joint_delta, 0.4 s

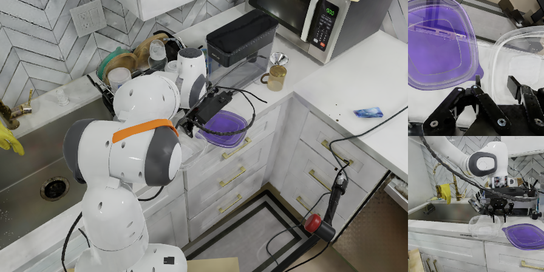R joints -2 6 -15 -122 0 127 -65, 526 -169 58, -3 -2 -100, -73 69 1, 50. Camera -263 -153 1026, 62 -4 -78, -6 -100 0

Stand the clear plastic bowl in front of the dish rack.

R493506500480525537471501
